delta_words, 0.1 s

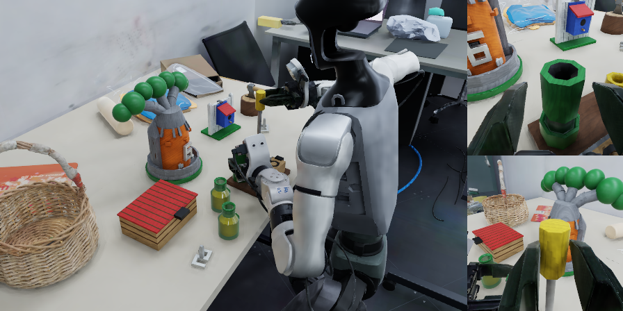R 71 409 871, -97 0 -24, -24 1 97, 22. L 22 531 803, -41 16 90, 91 1 41, 53. Camera 609, 0 55 84, 100 -1 0

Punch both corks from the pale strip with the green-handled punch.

R right 0 tipaway 0 close 21 L left 1 down 4 away 1 tipnear 1 tipright 1 close 39
